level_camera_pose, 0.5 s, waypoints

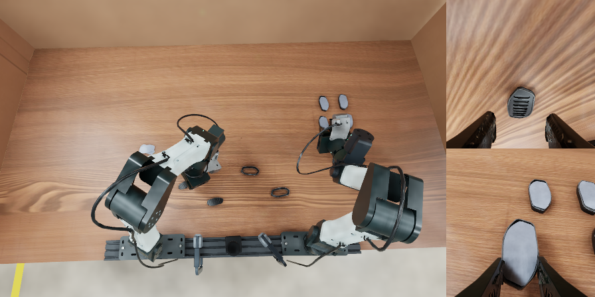R 323 865 359, -9 54 84, 99 1 10, 30. L -147 872 183, -32 92 -21, 52 -1 -85, 35. Camera 903, -4 95 32, 100 4 0
R581716340491554584599501510030 L463718296468592479552499415035

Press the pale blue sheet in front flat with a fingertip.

R586720343489551585599500512024 L463718295467592480551500414036
